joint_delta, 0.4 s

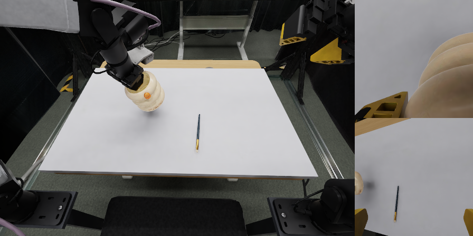R joints 1 70 76 -64 -19 13, 291 -287 271, 49 35 -80, 0 -92 -40, 94. L joints -37 105 82 -50 -12 -2, 347 136 119, 36 0 -93, -51 -84 -19, 16. Camera -58 -26 463, 61 3 -79, 3 -100 -1

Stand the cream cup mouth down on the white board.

R573459379660430669500 L503404380676517490484
